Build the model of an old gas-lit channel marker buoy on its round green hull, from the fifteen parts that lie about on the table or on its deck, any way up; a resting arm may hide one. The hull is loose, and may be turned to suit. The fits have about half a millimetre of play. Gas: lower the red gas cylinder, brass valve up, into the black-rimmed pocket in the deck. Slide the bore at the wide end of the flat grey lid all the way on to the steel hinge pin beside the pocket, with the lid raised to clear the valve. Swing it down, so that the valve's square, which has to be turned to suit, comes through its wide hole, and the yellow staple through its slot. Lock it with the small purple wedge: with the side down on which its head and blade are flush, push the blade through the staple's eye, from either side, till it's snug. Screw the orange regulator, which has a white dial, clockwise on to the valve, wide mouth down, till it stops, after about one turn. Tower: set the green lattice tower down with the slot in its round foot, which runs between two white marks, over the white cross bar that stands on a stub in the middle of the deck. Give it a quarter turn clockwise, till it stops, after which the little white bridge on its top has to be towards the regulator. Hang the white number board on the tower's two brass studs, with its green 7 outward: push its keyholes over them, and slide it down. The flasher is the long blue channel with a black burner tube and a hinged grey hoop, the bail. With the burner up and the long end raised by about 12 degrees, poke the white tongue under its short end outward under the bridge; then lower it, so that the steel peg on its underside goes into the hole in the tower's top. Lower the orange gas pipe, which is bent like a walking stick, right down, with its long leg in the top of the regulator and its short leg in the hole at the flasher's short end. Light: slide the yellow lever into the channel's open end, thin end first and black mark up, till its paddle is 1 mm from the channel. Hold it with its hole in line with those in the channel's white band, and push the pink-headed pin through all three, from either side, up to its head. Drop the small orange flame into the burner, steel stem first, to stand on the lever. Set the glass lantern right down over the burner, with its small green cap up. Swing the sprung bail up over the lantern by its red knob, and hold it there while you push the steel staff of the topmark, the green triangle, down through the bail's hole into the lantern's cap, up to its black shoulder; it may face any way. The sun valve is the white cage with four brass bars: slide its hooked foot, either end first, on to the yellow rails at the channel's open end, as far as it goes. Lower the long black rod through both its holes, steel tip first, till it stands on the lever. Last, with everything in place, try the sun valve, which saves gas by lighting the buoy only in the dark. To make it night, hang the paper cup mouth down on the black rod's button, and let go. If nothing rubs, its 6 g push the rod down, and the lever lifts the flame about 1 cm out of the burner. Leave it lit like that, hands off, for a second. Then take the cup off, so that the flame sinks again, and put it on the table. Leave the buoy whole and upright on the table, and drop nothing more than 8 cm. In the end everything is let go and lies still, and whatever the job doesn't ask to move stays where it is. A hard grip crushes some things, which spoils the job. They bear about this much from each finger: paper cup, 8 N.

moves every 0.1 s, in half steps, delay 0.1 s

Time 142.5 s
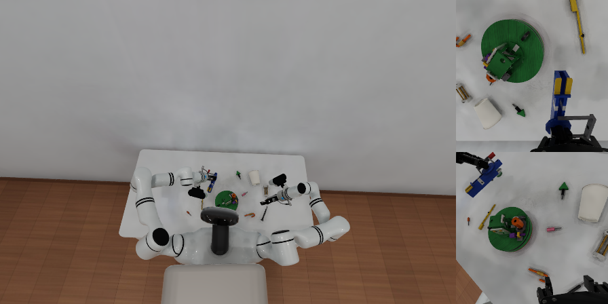C560 R552837358456589511575530559054e605753300 L477830394532586540408518535014e407732345

R500500500508484497500 L528492459500520510490
L527492464500520510490
L535488452500530514490
L529490461499520508490
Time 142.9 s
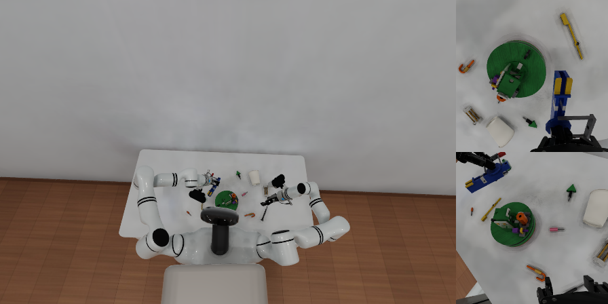C560 R552837358457589511570526567054e605753300 L483828385531589534414510551014e411730346

L529492463499522508490e521502505
L531492451498530514490e529500508
L530494459497520509490
L525496464499520508490
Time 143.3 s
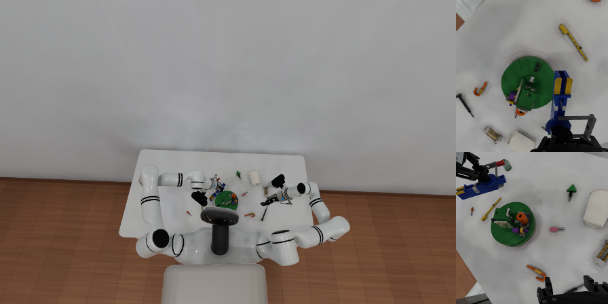C560 R552837358457589511570526567054e605753300 L489826376529591528424505565014e416729348

L525496462500528512490
L523498466499522508490
L517504477499524508490
L513512478498532510490
